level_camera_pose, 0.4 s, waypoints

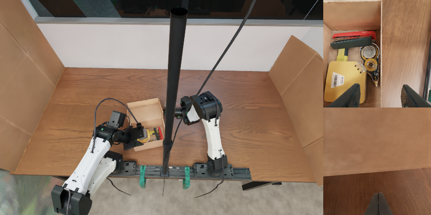R -4 914 550, -96 24 16, 17 0 99, 0. L -101 798 313, 62 77 14, 20 2 -98, 39. Camera 945, 0 84 54, 100 -1 0
R499728387404524516517500599000 L475699328562577514520502402039

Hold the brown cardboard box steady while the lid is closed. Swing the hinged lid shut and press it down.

R496727387404522516516502599000 L475701328560579513521500402038
